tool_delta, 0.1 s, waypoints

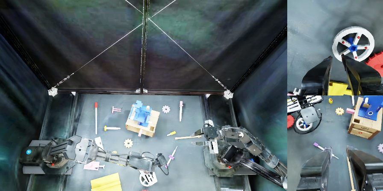R 270 971 258, -80 60 1, -3 -7 100, 25. L 34 1177 127, -4 100 -1, 50 1 -87, 15. Camera 1231, 3 89 45, 100 -3 0

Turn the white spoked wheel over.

R510503499496511496502 L503498481498504498499
